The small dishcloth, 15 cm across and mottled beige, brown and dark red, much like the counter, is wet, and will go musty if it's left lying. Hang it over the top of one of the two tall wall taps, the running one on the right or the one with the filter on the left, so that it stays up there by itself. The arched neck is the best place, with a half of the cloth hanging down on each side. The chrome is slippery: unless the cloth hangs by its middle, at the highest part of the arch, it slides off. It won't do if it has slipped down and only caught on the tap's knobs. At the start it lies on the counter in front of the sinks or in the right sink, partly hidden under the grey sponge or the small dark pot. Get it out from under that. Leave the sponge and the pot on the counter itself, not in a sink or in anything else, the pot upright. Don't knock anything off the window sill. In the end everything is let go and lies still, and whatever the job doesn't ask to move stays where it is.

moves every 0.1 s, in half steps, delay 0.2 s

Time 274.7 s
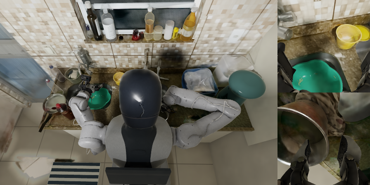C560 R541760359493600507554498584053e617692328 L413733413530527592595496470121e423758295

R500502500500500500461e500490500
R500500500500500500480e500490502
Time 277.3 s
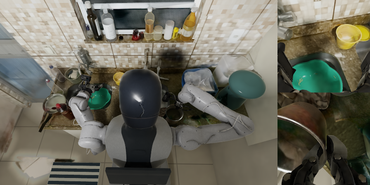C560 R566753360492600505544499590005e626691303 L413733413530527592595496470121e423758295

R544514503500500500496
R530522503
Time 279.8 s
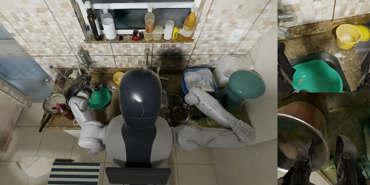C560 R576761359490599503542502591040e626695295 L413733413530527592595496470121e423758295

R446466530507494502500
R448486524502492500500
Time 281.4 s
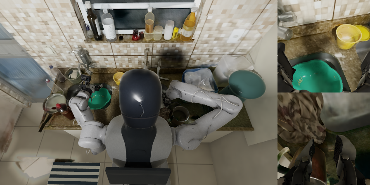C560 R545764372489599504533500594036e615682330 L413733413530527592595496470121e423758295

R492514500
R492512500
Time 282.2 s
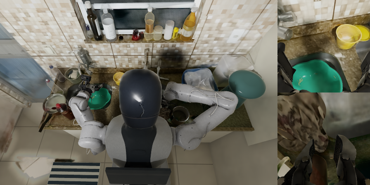C560 R542769372489599503533500595036e612681335 L413733413530527592595496470121e423758295

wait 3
R498506500500496498500
R499512502499494496500
R500516500499492494500
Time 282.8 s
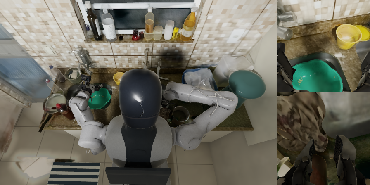C560 R542769372490599504532499595036e612681335 L413733413530527592595496470121e423758295

R500518498499492494500
R499518496497492495500
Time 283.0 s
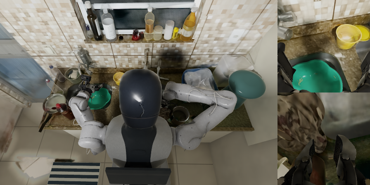C560 R542770373492600504529499596036e611681337 L413733413530527592595496470121e423758295

R500518498497492495500
R501516498499492494500
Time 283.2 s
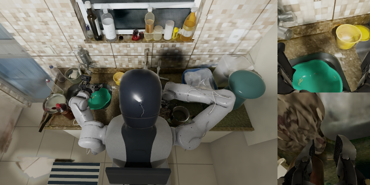C560 R542772373493600503527499596036e610681338 L413733413530527592595496470121e423758295

R501516498499492494500
R500512498
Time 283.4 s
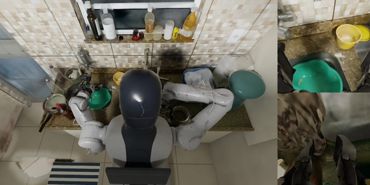C560 R542773373495600502524499597036e608681340 L413733413530527592595496470121e423758295

R500512498
R501514498
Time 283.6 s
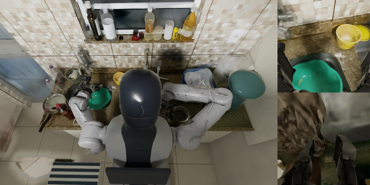C560 R542775373496600502522499597036e608681341 L413733413530527592595496470121e423758295

R501516496
R501518496
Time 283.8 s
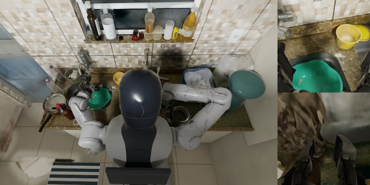C560 R542776373497600502522499598036e607682341 L413733413530527592595496470121e423758295

R500518498
R500518498
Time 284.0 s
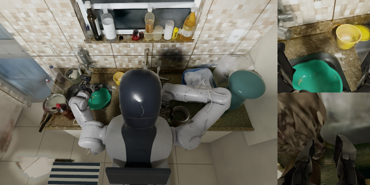C560 R542777373497600502522499598036e607682341 L413733413530527592595496470121e423758295

R500516498
R501516496
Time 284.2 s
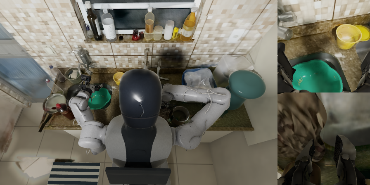C560 R542779373497600502522499598036e607683342 L413733413530527592595496470121e423758295

R501518496
R500500500500500500500
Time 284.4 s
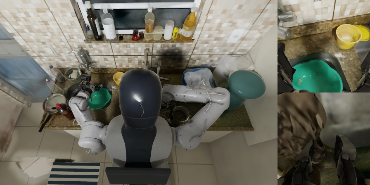C560 R541780373496600502522498598036e606683342 L413733413530527592595496470121e423758295

R500500500
hold
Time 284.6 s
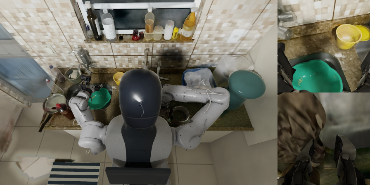C560 R541780374496600503522498598036e606683342 L413733413530527592595496470121e423758295

hold
R501502498500500500464
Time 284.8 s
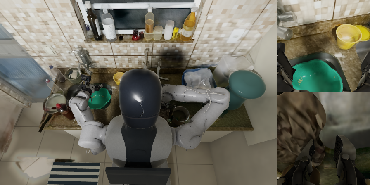C560 R541780374496600503522498598036e606683342 L413733413530527592595496470121e423758295

R501502498500500500464
R500502498500500500478
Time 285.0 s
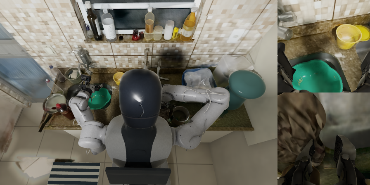C560 R541780374496600503522498598023e606683342 L413733413530527592595496470121e423758295

R500500498500500500490
R500500498500500500490
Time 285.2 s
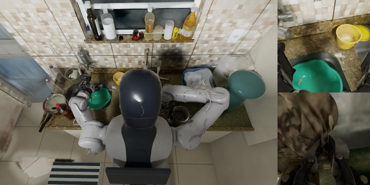C560 R542780374496600503522498597011e606683342 L413733413530527592595496470121e423758295

R500500498500500500490
R500476498
